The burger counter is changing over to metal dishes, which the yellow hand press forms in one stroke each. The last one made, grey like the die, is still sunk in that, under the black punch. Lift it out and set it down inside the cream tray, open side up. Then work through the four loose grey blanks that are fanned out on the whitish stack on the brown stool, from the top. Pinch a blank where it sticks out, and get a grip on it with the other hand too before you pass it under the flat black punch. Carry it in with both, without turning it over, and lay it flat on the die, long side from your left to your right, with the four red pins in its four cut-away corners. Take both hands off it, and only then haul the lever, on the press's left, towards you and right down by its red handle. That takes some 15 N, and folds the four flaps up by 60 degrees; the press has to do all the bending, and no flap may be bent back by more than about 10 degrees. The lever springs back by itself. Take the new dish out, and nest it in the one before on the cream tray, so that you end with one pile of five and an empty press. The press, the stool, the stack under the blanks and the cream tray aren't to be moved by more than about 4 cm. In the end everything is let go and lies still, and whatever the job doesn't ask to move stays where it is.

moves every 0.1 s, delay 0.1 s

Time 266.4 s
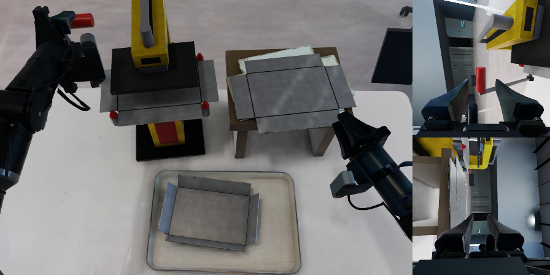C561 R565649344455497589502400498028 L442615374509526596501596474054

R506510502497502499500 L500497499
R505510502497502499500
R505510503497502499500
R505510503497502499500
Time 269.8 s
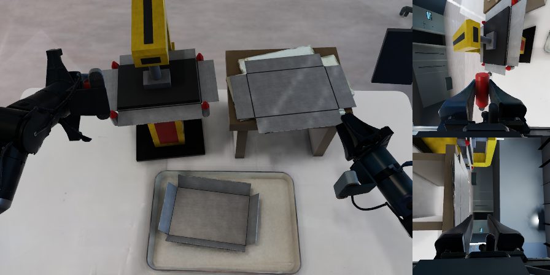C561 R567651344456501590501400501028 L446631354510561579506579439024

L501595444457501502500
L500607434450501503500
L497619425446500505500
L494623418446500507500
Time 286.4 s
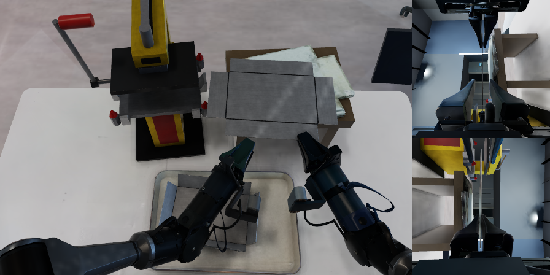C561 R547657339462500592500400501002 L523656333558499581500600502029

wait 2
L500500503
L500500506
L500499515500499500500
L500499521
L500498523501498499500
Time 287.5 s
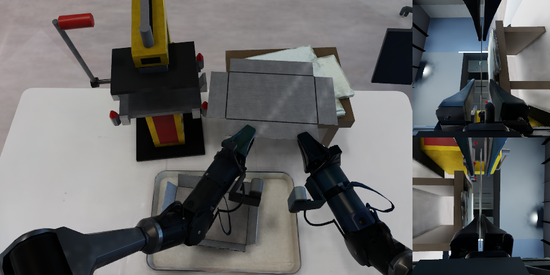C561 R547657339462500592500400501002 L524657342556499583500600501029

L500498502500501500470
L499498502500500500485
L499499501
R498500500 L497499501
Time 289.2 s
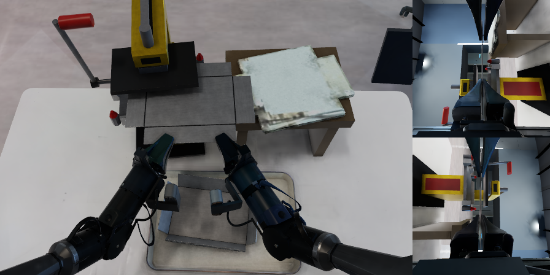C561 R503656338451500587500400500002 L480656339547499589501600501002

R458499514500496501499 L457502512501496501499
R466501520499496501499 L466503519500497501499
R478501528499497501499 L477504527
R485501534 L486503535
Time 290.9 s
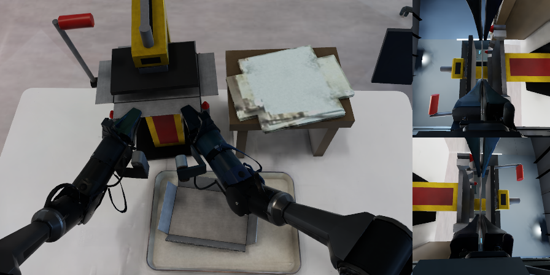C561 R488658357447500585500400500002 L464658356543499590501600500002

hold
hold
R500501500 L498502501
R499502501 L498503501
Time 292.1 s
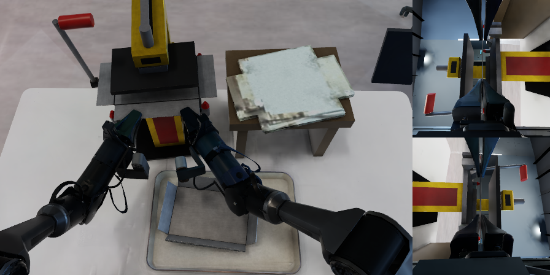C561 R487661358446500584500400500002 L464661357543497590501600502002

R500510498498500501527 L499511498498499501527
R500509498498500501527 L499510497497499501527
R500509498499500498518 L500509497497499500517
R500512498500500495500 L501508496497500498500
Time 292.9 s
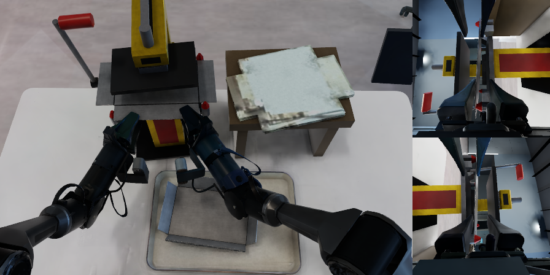C561 R487661356446496584505400499028 L462665356541499591499600502027

R524500470499500495500 L502476471501498500500
R537496475499501495500 L497463479501496501500
R549494481498501494500 L490448490499494501500
R557494485498500494500 L486438498498492501500
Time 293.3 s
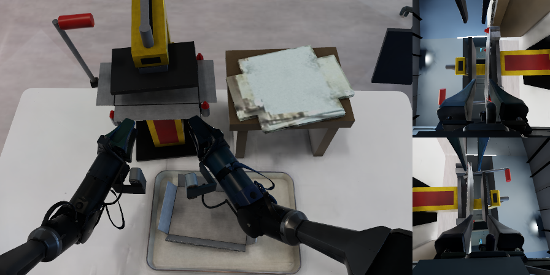C561 R492656347446494584507400498028 L462659349539497592498600504027

R558502489498499494540 L482434508495490500527
R557511491497498493540 L479435514492489498527
R559519493497499493540 L476440523488489498514
R564521494496499494537 L474444528486488497500
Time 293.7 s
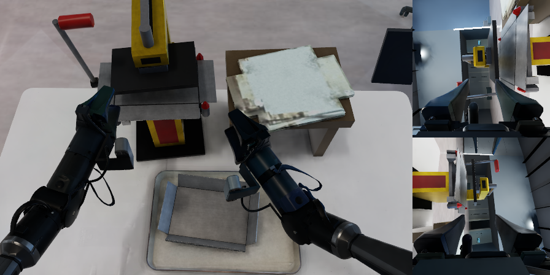C561 R511647342446491584508400495062 L456638352529501596495600501053

R568522495496501494525 L472449536484488496500
R569520495496502495509 L473458542482488496500
R569519494495504495500 L477471539483490495500
R569519494494506495500 L482480532486492495500
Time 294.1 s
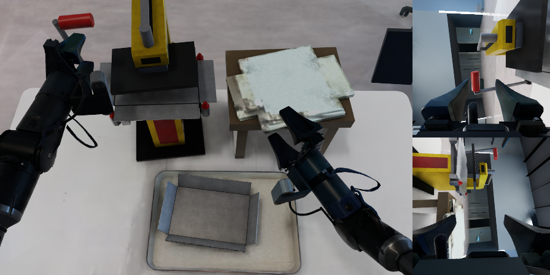C561 R537647340448491585507400494099 L446617367514516598498599484053

R563519494493507494500 L490491518491496497500
R557519495493507494500 L497497508495498497500
R541519496493506495500 L501500501497500497500
R529519498493505496500 L503499499
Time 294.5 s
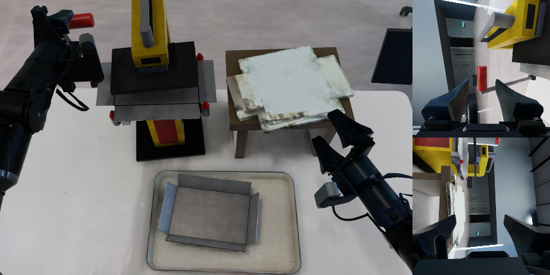C561 R557647338454494588503400495099 L442614374508525596500597475053

R516518499494504497500 L503498499
R510518500495503498500 L503498499
R506517501495502498500 L503498499
R505517501495502498500 L502500499
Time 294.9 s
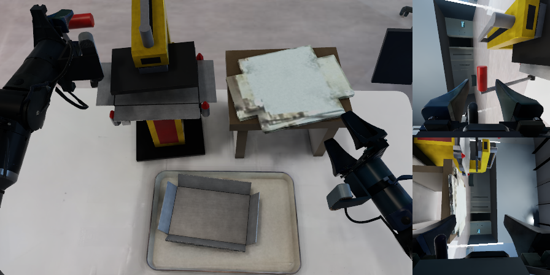C561 R562647337455496589502400497099 L442614374509526596501597474053

R504517501495502498500
R505517501496503498500
R505515501496503498500
R504512502497502499500
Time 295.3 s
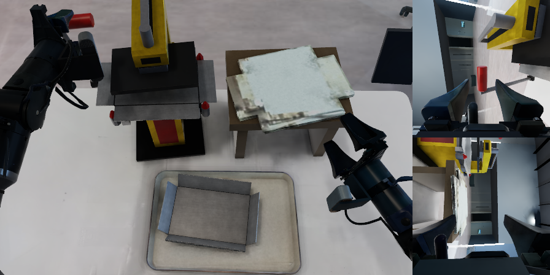C561 R562649337455498589501400498099 L442614374509526596502596474053

R504507503497502500500
R502504502
R501502501
hold
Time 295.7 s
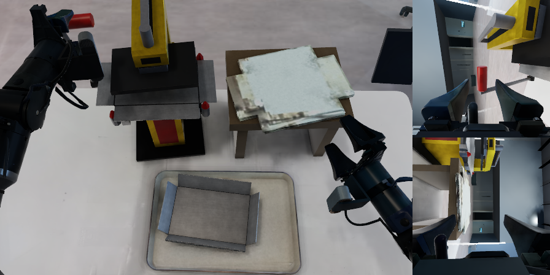C561 R563651337457501590500400501099 L442614374509526596502596474053

hold
hold
hold
L504503495501501500500
L508506489502502499500
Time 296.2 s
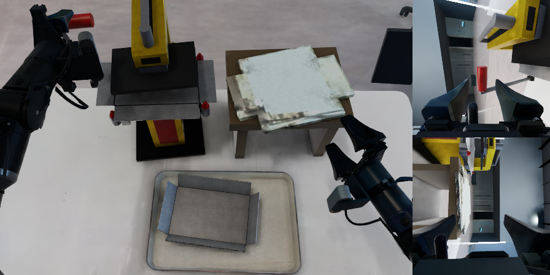C561 R563651337457501590501400501099 L442614374509526596502596474053

L519515477504506498500
L529519467508509497500
L537526460510511495500
L540530457512512494500
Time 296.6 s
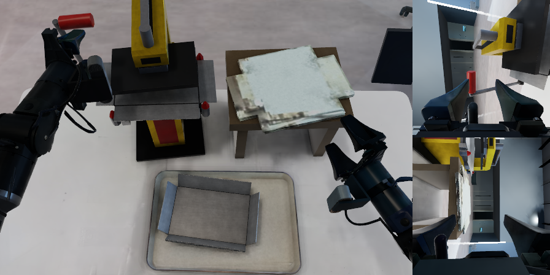C561 R563651337457501590501400501099 L448621366516524596504597476053

L539533460512510493500
L537533464512509493500
L532534471511506495500
L528534476510503496500
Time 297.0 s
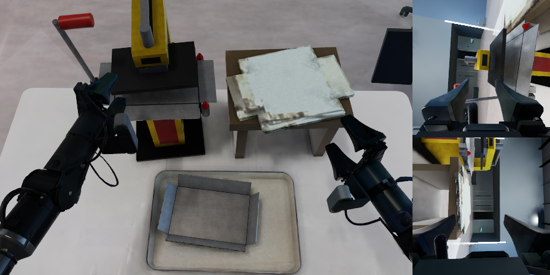C561 R563651337457501590501400501099 L461634353530513595509598484053

L524535483509501498474
L522536489508499500474
L518541498507496504486
L516543502506494507500
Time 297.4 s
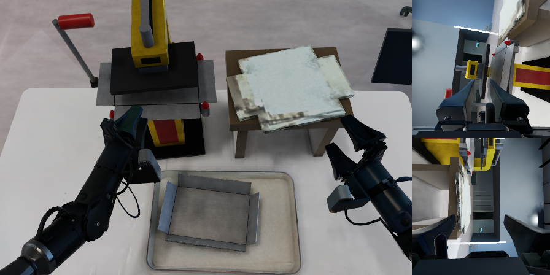C561 R563651337457501590501400501099 L470646347532504595512599492028

L512540507506492509500
L509537510506491510500
L505527509506493509500
L502518506505495507500
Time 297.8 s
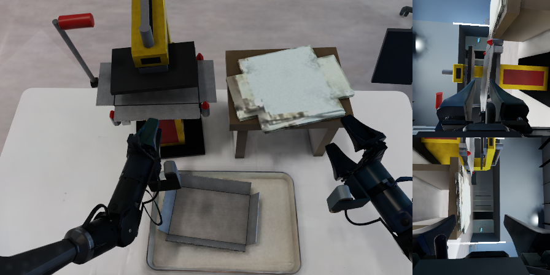C561 R563651337457501590501400501099 L474660349524501597505600498028

L501508503503497505500
L501504500502499503500
hold
hold
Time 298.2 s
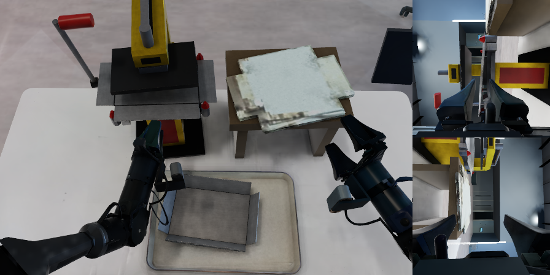C561 R563651337457501590501400501099 L474663350521500598501600500028

L502500499
L502500499
hold
hold
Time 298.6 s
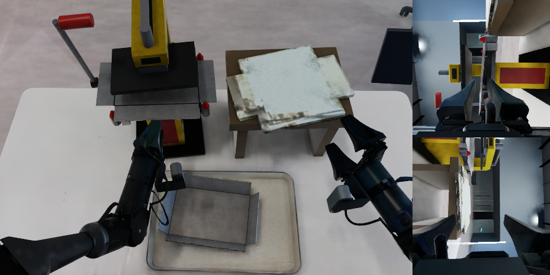C561 R563651337457501590501400501099 L475663350521499598501600501028

hold
L500501503
L500501506
L499499515
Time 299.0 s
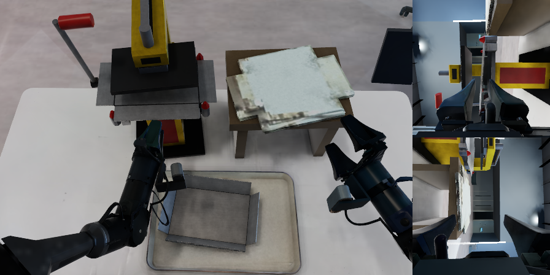C561 R563651337457501590501400501099 L475664350521499598500600501028

L499496523
L500495524
L501496521
L501495513500501499472
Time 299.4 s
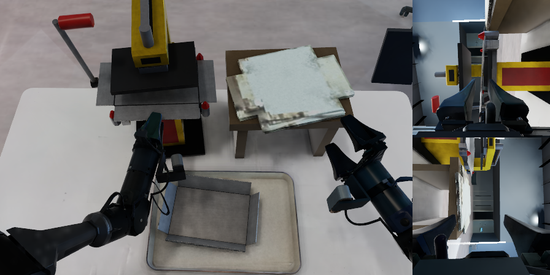C561 R563651337457501590501400501099 L474663356520499598499600502028

L501492508500501499472
L501491504500500499486
L501491503
L500491502500500496500
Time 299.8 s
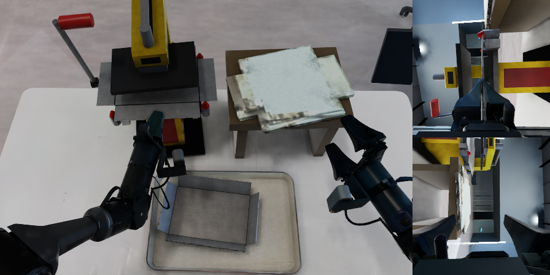C561 R563651337457501590501400501099 L475663358521499598496600502002

L499490502500500495500
L501485501500499495498
L502481500501497495498
L503480500501497495498
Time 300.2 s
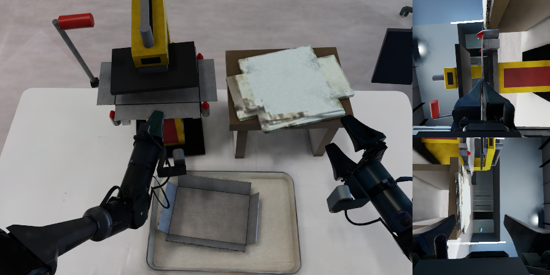C561 R563651337457501590501400501099 L475663358521500598495600501002

L503478500502496495498
L502479500503498496499
L500479501504498497499
L499480502505499498499
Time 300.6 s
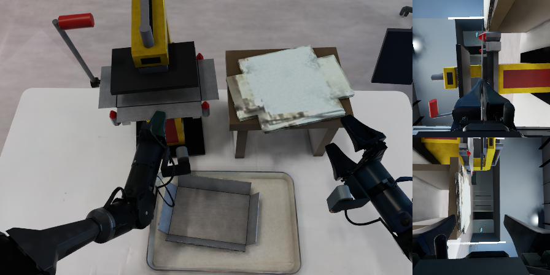C561 R563651337457501590501400501099 L476663358518503598497600497002

L499480502505499498498
L499480502505499498498
L499480502505499498498
L499481502505499498498
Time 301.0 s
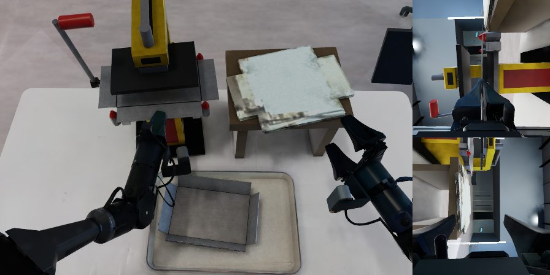C561 R563651337457501590501400501099 L476662358518503598497600497002

L499484501504499498498
L499489500503500499499
L499494500
L499498500
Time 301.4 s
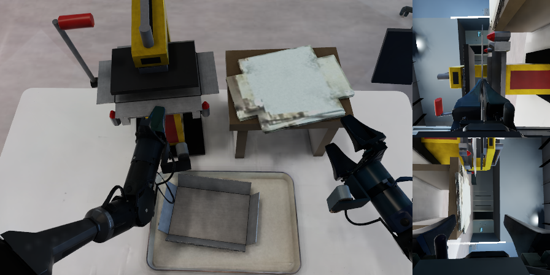C561 R563651337457501590501400501099 L476658358517500599499600500002

hold
hold
hold
hold
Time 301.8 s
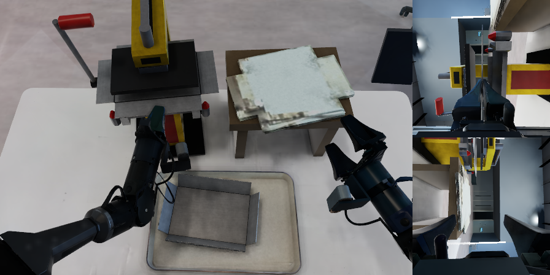C561 R563651337457501590501400501099 L476658358517499599499600501002

hold
hold
hold
hold
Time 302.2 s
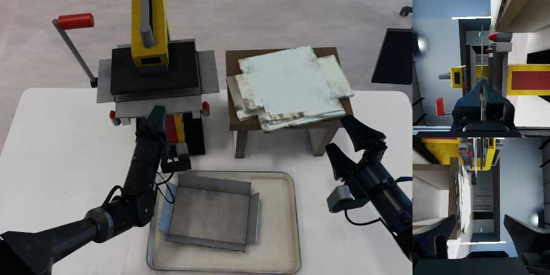C561 R563651337457501590501400501099 L476658358518499598499600501002

hold
L499503500
L499505500
L499510500
L499516500
L499521500
L499523500
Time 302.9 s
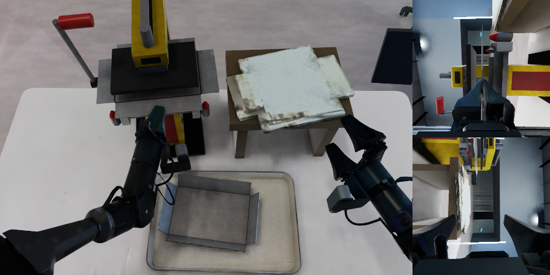C561 R563651337457501590501400501099 L476658358518497598500600503002

L499518500
L499514501
L499509501499500501527
L499507500499500501527
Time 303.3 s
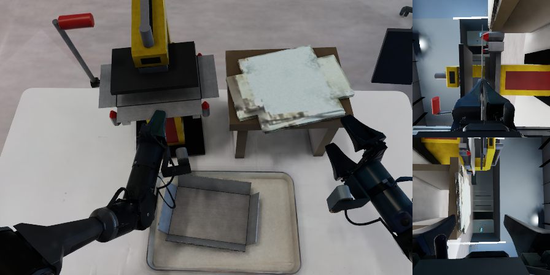C561 R563651337457501590501400501099 L476662358518497598500600503006

L499510499497500501518
L500514499495500501500
L501514488495500501500
L502514478495500500500
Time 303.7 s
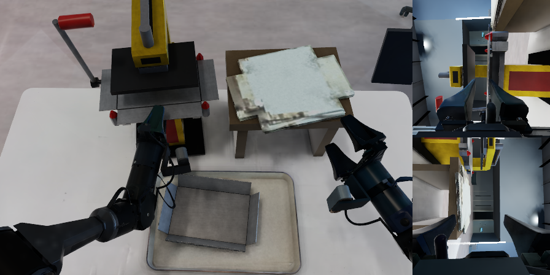C561 R563651337457501590501400501099 L476660358518494598500600506027

L494505472494501498500
L486496471493502495500
L472480480492503491500
L463471488490504489500
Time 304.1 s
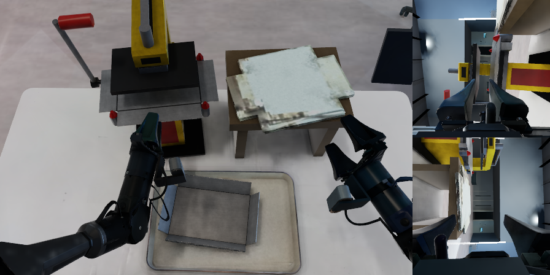C561 R563651337457501590501400501099 L473654350519492598506600508028

L458468498488504492500
L460467504487503495500
L465467514485502500527
L467468521483500503527
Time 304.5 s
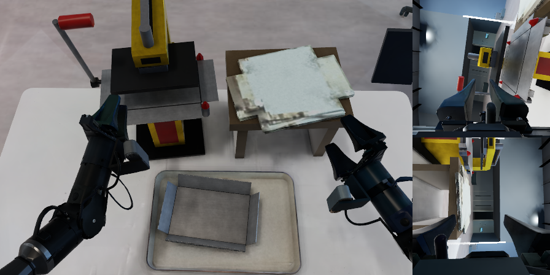C561 R563651337457501590501400501099 L458635350519492598516599505034

L471472530480499506514
L473475536478497508500
L478481543476497509500
L481491548475495509500
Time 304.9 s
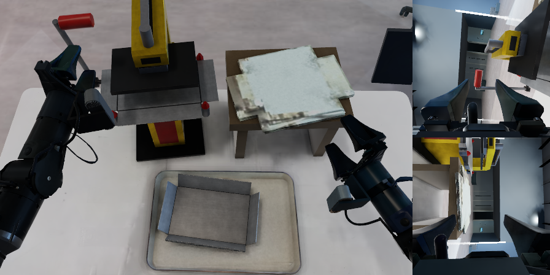C561 R563651337457501590501400501099 L447615359516502599510599496054

L485505541477494507500
L488515532480495504500
L494523520484497501500
L498526512487498499500
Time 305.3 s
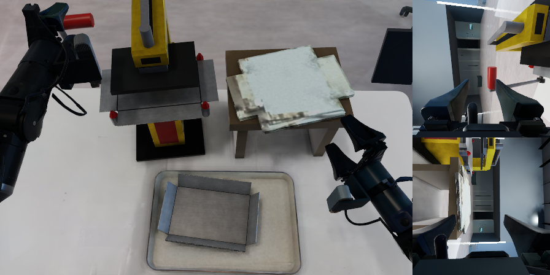C561 R563651337457501590501400501099 L443607371510516598501599484054

L500527507490499499500
L501526506491500499500
L501526506491500499500
L502526506491500499500
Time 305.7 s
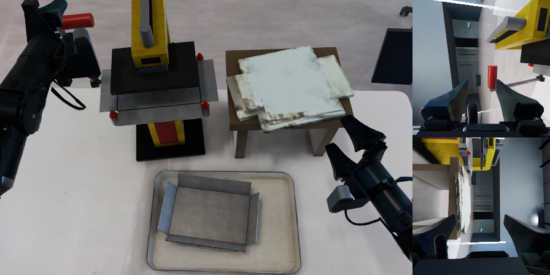C561 R563651337457501590501400501099 L442608372509518598501598482054

L502523504492500499500
L501516502494500498500
L501509501496500498500
L501505500
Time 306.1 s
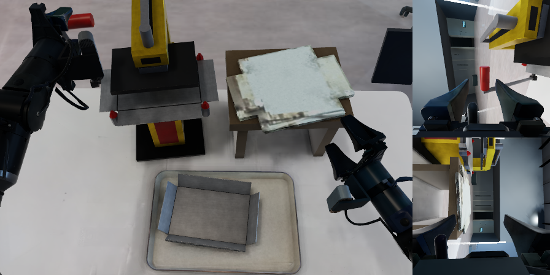C561 R563651337457501590501400501099 L442613373508525597501597475054

L501502500
hold
hold
L500501505
L500502510
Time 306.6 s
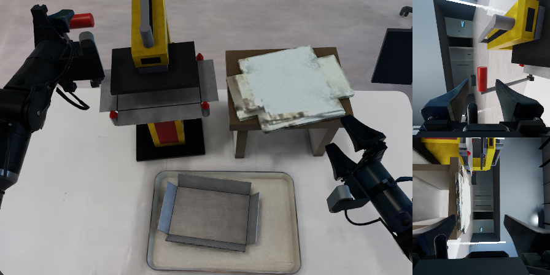C561 R563651337457501590501400501099 L442614373509526596502596474054

L501504521
L502502529
L502499527503500501464
L501497521504500501464
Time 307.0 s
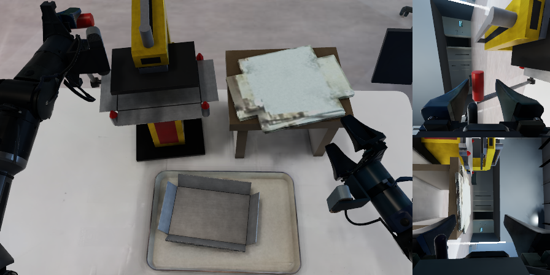C561 R563651337457501590501400501099 L443618379509529595502596471054

L500493511504500500478
L499501506500500501495
L500502502499500501494
L501503499498500501494
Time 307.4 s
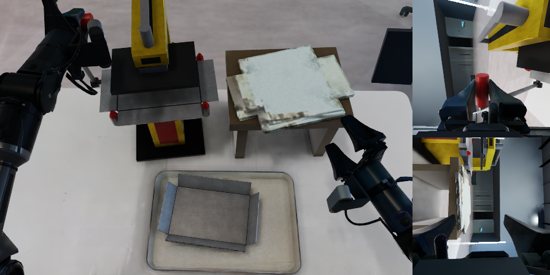C561 R563651337457501590501400501099 L444616382509526596503596473024

L503510484492500500504
L504518469486500499500
L505530452478500499500
L507541442473500498500
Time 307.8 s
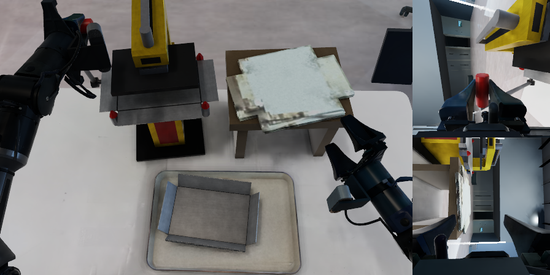C561 R563651337457501590501400501099 L444618377509532594503594467024

L506552441470500498500
L506561443468500499500
L505568447467500500500
L504575448465500500500
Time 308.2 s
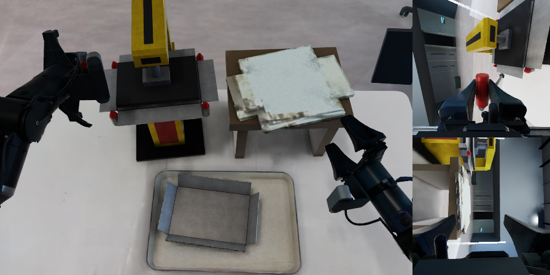C561 R563651337457501590501400501099 L446626360510552585505585447024

L502581450463500501500
L501585452462500502500
L499594445457500503500
L498606435450500504500
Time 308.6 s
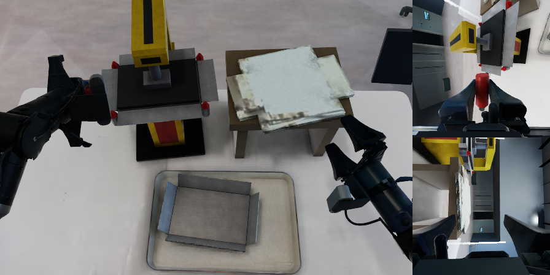C561 R563651337457501590501400501099 L447633351512563577507577436024

L496614426448500506500
L493620421447499508500
L489624418446500510500
L485623416446500511500
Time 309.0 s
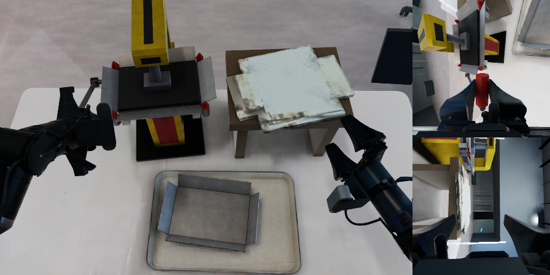C561 R563651337457501590501400501099 L448649340512578561508561421024

L483606424452501511500
L482583432459502510500
L482560440466503510500
L483550441468503509500
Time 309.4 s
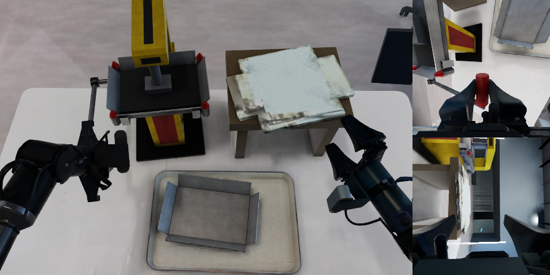C561 R563651337457501590501400501099 L448670333511590543508542410024

L484547446469503508500
L485546451470503507500
L487544455471503506500
L488543460473503505500
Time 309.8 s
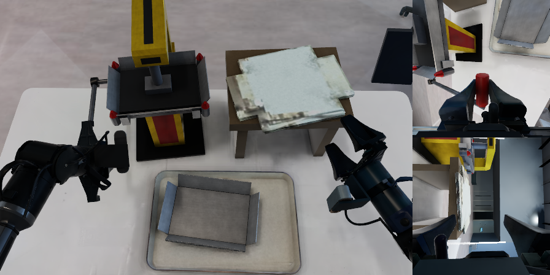C561 R563651337457501590501400501099 L448670333511590543508542410024

L490542464474502504500
L491541469476502503500
L492540472477502503500
L493540474478502503500
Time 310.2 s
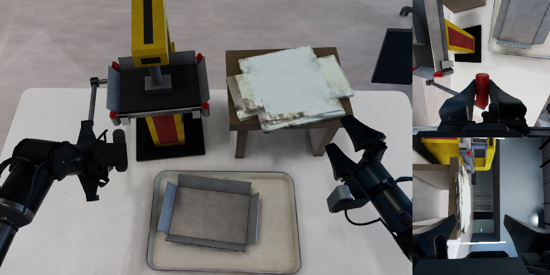C561 R563651337457501590501400501099 L448670333513590541509540409024

L492540474479502504500
L492540474480502505500
L492540474480502505500
L492539474480502505500
